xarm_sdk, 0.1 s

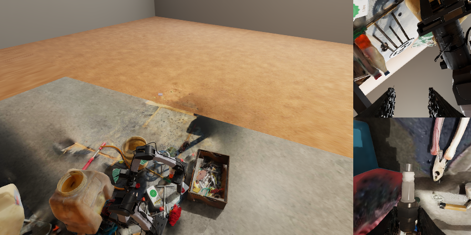R 381 8 184, 14 44 -89, -91 -29 -29, 19. L 251 98 316, 26 -89 -38, 76 -5 65, 33. Camera -241 499 1572, 27 -72 -64, -94 -35 0
right.set_servo_cartesian([381.2, 8.3, 184.0, -161.7, 21.1, -65.5])
right.set_gripper_position(172)
left.set_servo_cartesian([251.0, 98.0, 316.2, 120.3, 41.7, 37.4])
left.set_gripper_position(302)

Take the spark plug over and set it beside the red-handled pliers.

right.set_servo_cartesian([370.5, -7.9, 120.8, -176.8, 9.9, -74.0])
right.set_gripper_position(0)
left.set_servo_cartesian([254.4, 97.2, 324.8, 117.8, 42.5, 34.8])
left.set_gripper_position(304)
